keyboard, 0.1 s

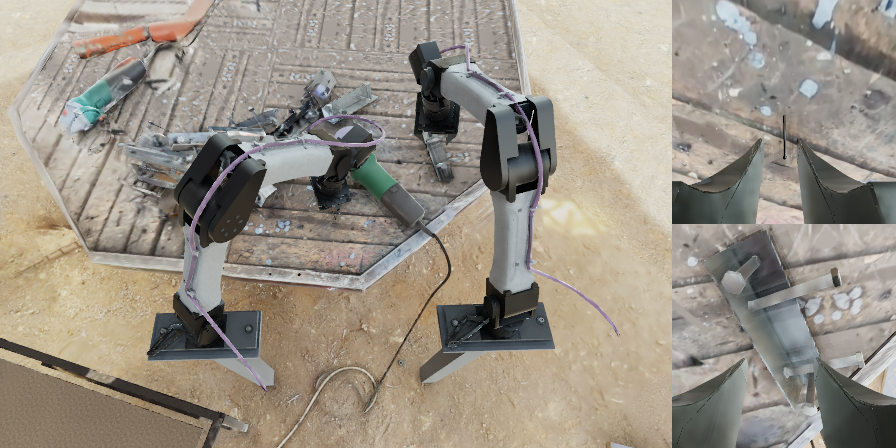R 235 792 652, 25 91 32, 96 -18 -22, 50. L -27 838 486, -12 94 31, 95 2 31, 25. Camera 862, -1 89 46, 100 2 0

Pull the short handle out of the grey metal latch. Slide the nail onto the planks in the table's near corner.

R> d5 w1 e4 j2 L> x1
